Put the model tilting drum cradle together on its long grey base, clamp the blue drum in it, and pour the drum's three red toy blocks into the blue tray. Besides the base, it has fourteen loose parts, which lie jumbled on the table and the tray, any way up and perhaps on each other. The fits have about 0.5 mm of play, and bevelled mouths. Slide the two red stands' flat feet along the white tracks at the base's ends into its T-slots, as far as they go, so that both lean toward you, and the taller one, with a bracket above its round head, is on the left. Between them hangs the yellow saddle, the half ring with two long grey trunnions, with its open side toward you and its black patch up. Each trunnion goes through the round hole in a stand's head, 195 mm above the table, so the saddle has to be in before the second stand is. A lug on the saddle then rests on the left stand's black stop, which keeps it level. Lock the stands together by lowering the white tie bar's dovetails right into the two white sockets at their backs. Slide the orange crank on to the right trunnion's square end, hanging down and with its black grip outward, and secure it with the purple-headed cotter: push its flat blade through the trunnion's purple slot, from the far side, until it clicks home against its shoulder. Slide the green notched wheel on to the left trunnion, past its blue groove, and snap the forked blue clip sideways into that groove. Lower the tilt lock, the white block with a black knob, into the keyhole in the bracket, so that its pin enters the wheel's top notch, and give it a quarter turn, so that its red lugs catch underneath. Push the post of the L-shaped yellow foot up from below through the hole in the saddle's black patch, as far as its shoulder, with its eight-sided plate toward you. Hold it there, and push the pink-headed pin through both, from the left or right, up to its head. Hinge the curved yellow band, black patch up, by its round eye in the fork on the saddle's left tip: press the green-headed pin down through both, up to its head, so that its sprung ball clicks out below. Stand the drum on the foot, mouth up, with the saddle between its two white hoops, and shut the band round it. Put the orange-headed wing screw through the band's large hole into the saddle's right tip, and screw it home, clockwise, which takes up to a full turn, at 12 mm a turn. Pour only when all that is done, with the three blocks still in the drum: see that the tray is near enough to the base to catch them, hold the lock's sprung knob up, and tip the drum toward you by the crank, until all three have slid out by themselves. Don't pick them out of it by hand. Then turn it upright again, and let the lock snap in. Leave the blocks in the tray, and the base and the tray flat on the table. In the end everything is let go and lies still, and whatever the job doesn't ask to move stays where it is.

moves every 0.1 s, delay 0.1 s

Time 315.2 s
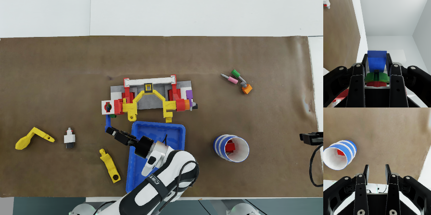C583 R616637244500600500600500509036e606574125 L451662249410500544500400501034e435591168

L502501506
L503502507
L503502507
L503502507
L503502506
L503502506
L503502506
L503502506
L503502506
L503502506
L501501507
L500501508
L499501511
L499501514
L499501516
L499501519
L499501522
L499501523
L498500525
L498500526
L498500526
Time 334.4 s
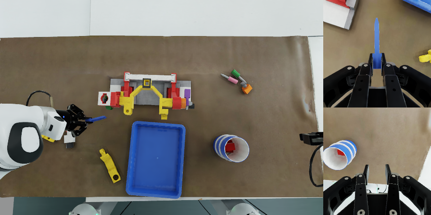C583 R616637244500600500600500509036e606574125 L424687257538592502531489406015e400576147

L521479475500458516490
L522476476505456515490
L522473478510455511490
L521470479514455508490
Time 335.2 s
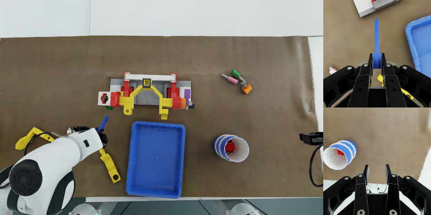C583 R616637244500600500600500509036e606574125 L441672248506596528593504465015e406577119

L509481489517477495490
L508483493515481495490
L505487500512486495490
L504490506510489496490
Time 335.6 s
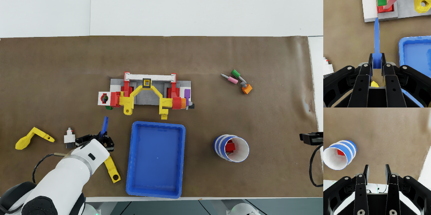C583 R616637244500600500600500509036e606574125 L446666245502591542599503489015e410580108

L502494509508493497490
L501497510506495498490
L500498508505497499490
L501498508504499499490
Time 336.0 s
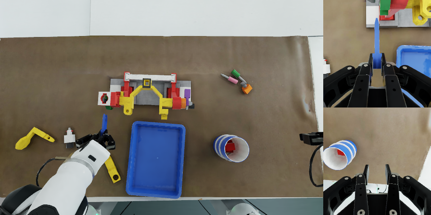C583 R616637244500600500600500509036e606574125 L447664247501588547600500497015e412581106

L502499506503500499490
L503499505
L503500504
L503500504
L503500504
L503500504
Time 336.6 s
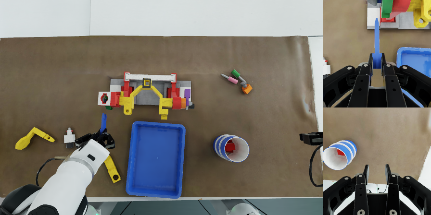C583 R616637244500600500600500509036e606574125 L446663248501588548600500498015e413581107

L503501503
L502502502
L501503501
L501502500
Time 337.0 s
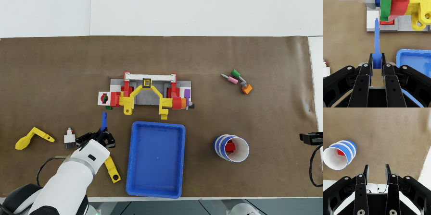C583 R616637244500600500600500509036e606574125 L447663249501587550600500497015e413581107

L500502499
hold
hold
hold
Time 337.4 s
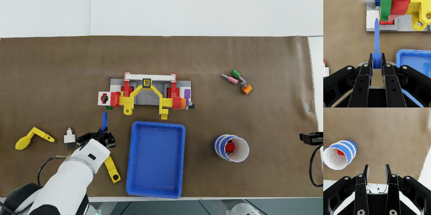C583 R616637244500600500600500509036e606574125 L447663249502587550600500498015e413581107

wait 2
L500499500
L501499502
L501499504
L501500506
L500500508
L500501510
L501501512
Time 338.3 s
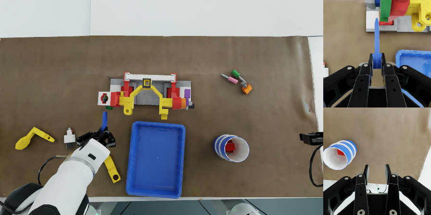C583 R616637244500600500600500509036e606574125 L447663250502586550600499498015e413581108

L503500513
L504499514
L504498514
L503498514
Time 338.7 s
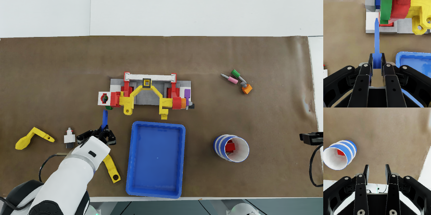C583 R616637244500600500600500509036e606574125 L447664251502586550600499498015e414580110

L503498513
L502499513
L501499513
L501499514
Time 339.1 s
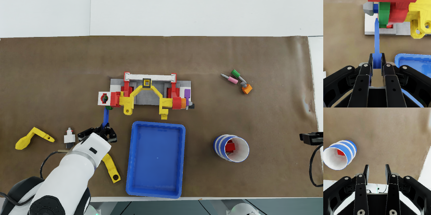C583 R616637244500600500600500509036e606574125 L448664253503587550600498498015e414579112

L500498514
L501498514
L501498514
L501498514
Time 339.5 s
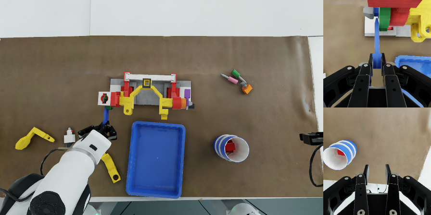C583 R616637244500600500600500509036e606574125 L448664255503587550600498498015e414579114

L501498514
L501498515
L501498515
L501498516
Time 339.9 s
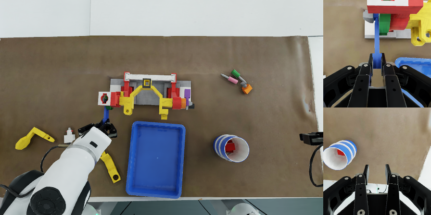C583 R616637244500600500600500509036e606574125 L448664257503587550600498498015e415578116

L500498516
L500498516
L500498516
L500498516
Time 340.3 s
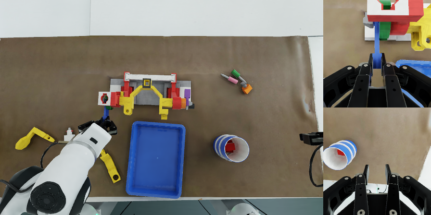C583 R616637244500600500600500509036e606574125 L448664260503587550600498497015e415578119

L500499516
L501499516
L500500500500500500490
L500500500
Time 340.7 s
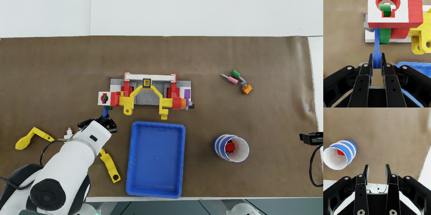C583 R616637244500600500600500509036e606574125 L448663262503586550600499497015e415578120

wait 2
L499499500
L499498502500499502490
L499498503
L499497504
L499496506
L499495507
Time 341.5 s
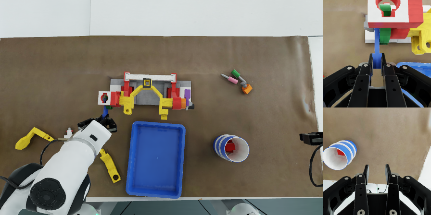C583 R616637244500600500600500509036e606574125 L448663262502586550600499497015e415578121

L499495508501499501490
L498496510
L498494511
L498493512
L498493514
L498494515501498500490
L498493516
L497492517
L497492517
L497492517
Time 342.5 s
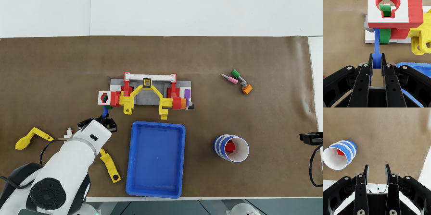C583 R616637244500600500600500509036e606574125 L448663262502586550600499497015e415577121

L497492516
L498493515
L498493512
L498495508
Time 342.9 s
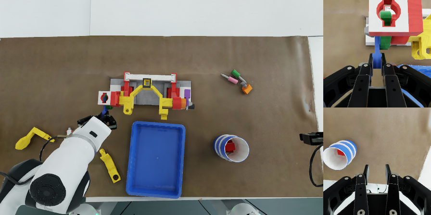C583 R616637244500600500600500509036e606574125 L448663265502586551600499497016e414577123

L498496504
L498497501
L498497501
L499499500501500500514
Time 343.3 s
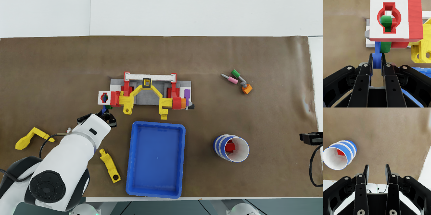C583 R616637244500600500600500509036e606574125 L447662266502586551600499498016e414577124

L500500499500500500507
L500500499500500500507
L500502497
L501505495
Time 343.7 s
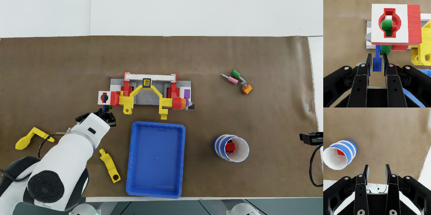C583 R616637244500600500600500509036e606574125 L447661267502586551600499498022e414577125

L501505495
L501505495
L501505495
L501505495
L501505495
L501505495
L501505495
L501505495
L500504496
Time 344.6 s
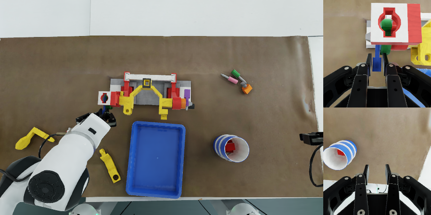C583 R616637244500600500600500509036e606574125 L447662266502586551600499498022e414577125

L500502497
hold
hold
hold
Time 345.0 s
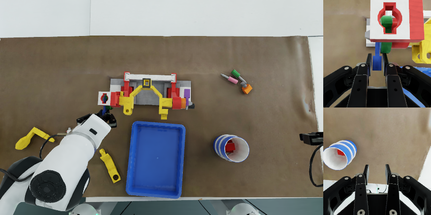C583 R616637244500600500600500509036e606574125 L447663266502586550600499498022e414577124

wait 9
L500493497
L500489494
L499484490
L499481488
L498480486
L499480485
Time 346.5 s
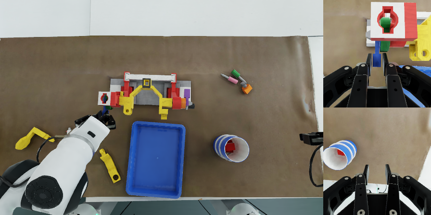C583 R616637244500600500600500509036e606574125 L447659264502586551600499498022e414577121

L497481483497499498500
L496482481496499497500
L491489477491497492500
L488496475487495488500
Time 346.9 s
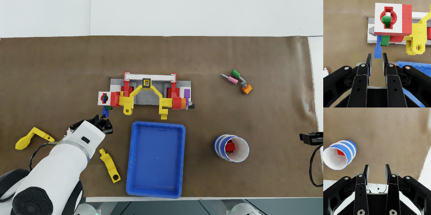C583 R616637244500600500600500509036e606574125 L446654260502587549600497502022e412578116

L485507473481493484500
L485516472478492481500
L487523470473490478500
L490528468470489475500
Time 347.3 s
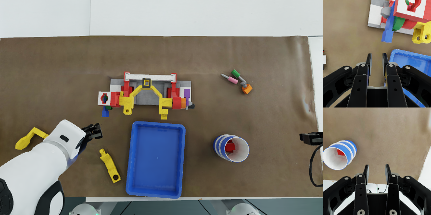C583 R616637244500600500600500509036e606574125 L441656251513594533597482515022e409578114

L495533469467487473500
L499536471466486472500
L504539476464484472500
L508540480463483472500
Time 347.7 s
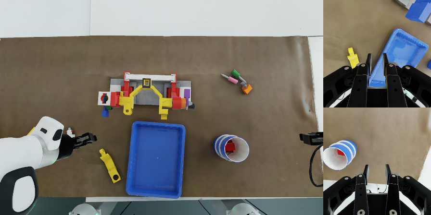C583 R616637244500600500600500509036e606574125 L437664238535593505586466539022e405577118

L510540487463480472500
L510538493462479473500
L507536504464477474500
L504533512466476475500
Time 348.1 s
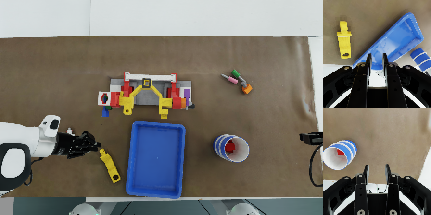C583 R616637244500600500600500509036e606574125 L439676231561577483564464568022e401575133

L500531527470476477500
L497530537474475479500
L492528557479474480500
L488528571483473481500
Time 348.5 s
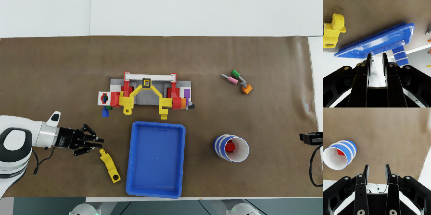C583 R616637244500600500600500509036e606574125 L439685236582555482537475590022e398577152

L488522585491476483500
L490517593497480486500
L498507591504486490500
L505500588508491493500
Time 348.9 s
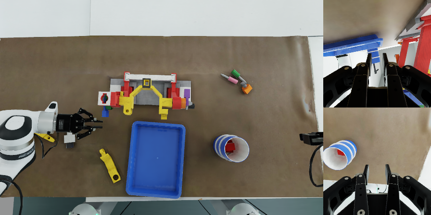C583 R616637244500600500600500509036e606574125 L435690257591541499510480597022e395583170

L514497576510495495500
L521497566511497497500
L526503550510498498500
L528508538508499499500
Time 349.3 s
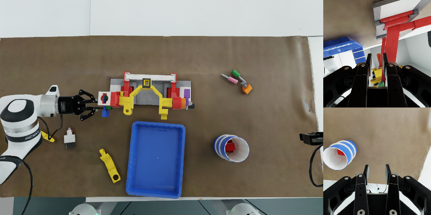C583 R616637244500600500600500509036e606574125 L439688277593536507503472596022e394589180

L525512527506499499500
L522513520505499499500
L516513516504499499500
L512512513504498499500
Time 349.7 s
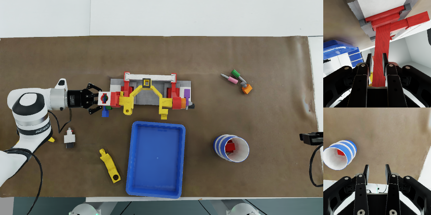C583 R616637244500600500600500509036e606574125 L446688283593536508504469595022e396591183

L509511513503498498500
L507510512503498498500
L505510511503498499500
L503509511503498499500
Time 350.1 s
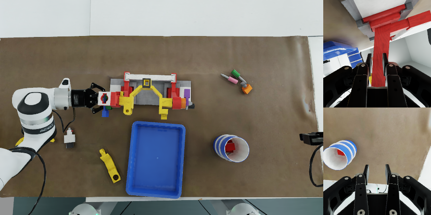C583 R616637244500600500600500509036e606574125 L449689284593536508504468595022e397592184

L503508511503498499500
L502508511503498499500
L502508511503499499500
L502507508
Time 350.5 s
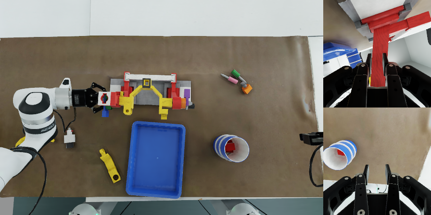C583 R616637244500600500600500509036e606574125 L450690285593536509503467594022e397592185

L501505506
L499502504
L498499502
L498498500
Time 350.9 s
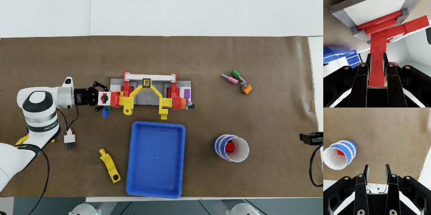C583 R616637244500600500600500509036e606574125 L450692287593535510503466594022e397594187

L498497499
L500498498
L500498497
L501498497
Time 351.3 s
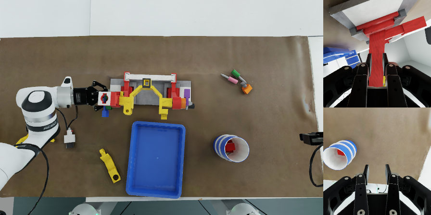C583 R616637244500600500600500509036e606574125 L450692287593535510503466594022e397594187

L500498497
L500499497
L500499497
L500499497
L500499497
L500499497
L500499497
L500499497
L500499497
L500499497
L500499498
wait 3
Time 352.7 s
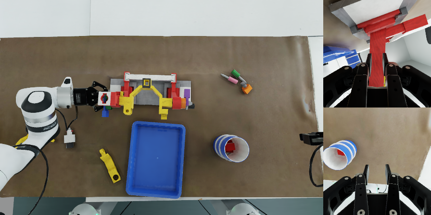C583 R616637244500600500600500509036e606574125 L450691286593535510503466594022e397593186

hold
L503502500500500500534
L506503501500500500534
L510505501500500500532
L513506502500499500518
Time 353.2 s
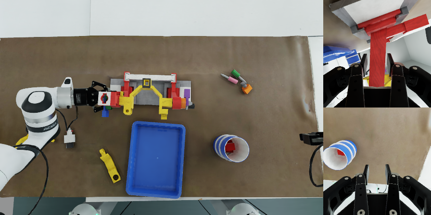C583 R616637244500600500600500509036e606574125 L450692286593535510503466594045e397593186

L514507504
L514508506
L514508508
L514509509
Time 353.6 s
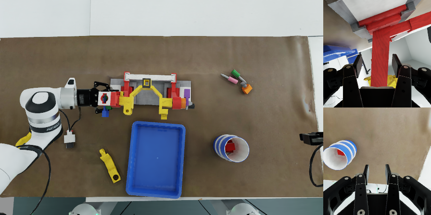C583 R616637244500600500600500509036e606574125 L454692285593535509504466594056e398593186

L514510509
L514511510
L512512510
L511512510
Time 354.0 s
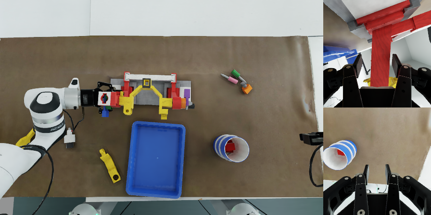C583 R616637244500600500600500509036e606574125 L457692285593535509504466594056e399593186

L509511510
L508510511
L506509511
L504509511
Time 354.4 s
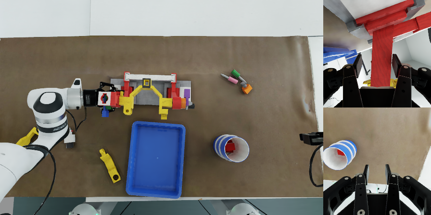C583 R616637244500600500600500509036e606574125 L459693285593535509504466594056e400594187

L504509511
L503509511
L504508509
L503505508
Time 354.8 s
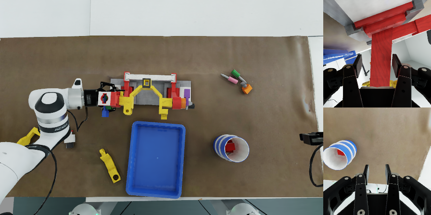C583 R616637244500600500600500509036e606574125 L460695286593535510502466594056e400594187

L502502506
L500499504
L499498502
hold
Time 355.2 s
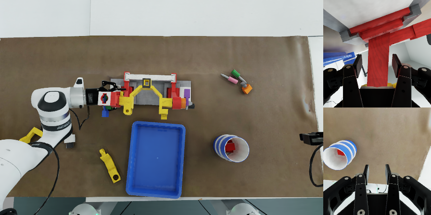C583 R616637244500600500600500509036e606574125 L460696288593535511502466594056e400595189

hold
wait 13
L500500498
L500500498500500500460
L500499498500500500460
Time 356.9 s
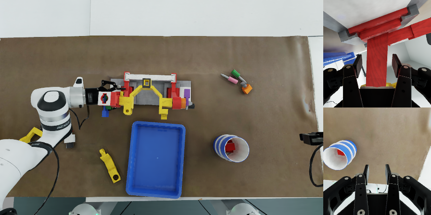C583 R616637244500600500600500509036e606574125 L460696288593535511502465594055e400596189

L500499499500500500460
L500499499500500500464
L500499499500501500466
L500499499500501500466
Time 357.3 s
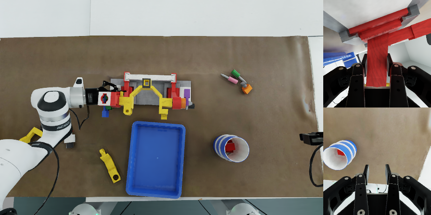C583 R616637244500600500600500509036e606574125 L460696288593535511502466594034e400596189

L500499499500501500466
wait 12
L501499497
L501499496500499499490
L502499493
L503499491500498499490
L504499487500497499490
L505499484500496499490
L506499481500495499490
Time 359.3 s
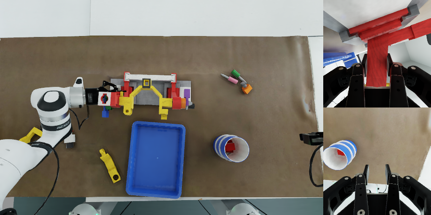C583 R616637244500600500600500509036e606574125 L460696288593535511502465594034e400595189

L507499477499494499490
L508499476499494500490
L509499475499495500490
L509499477500496500490
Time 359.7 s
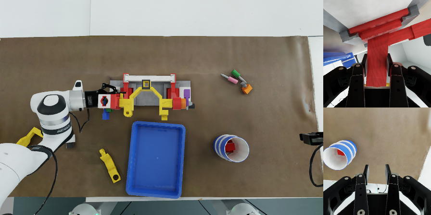C583 R616637244500600500600500509036e606574125 L460696286592535515498466594035e400594186

L510499478500497499490
L511499478500497499490
L512499478500497499490
L513499478500497499490
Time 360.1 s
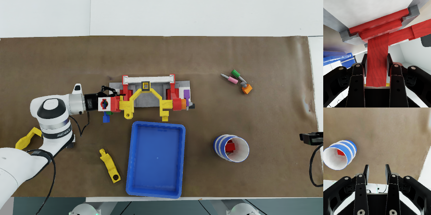C583 R616637244500600500600500509036e606574125 L459696284592535517496466594035e400592184

L513499479
L513499481
L513499483
L513499484
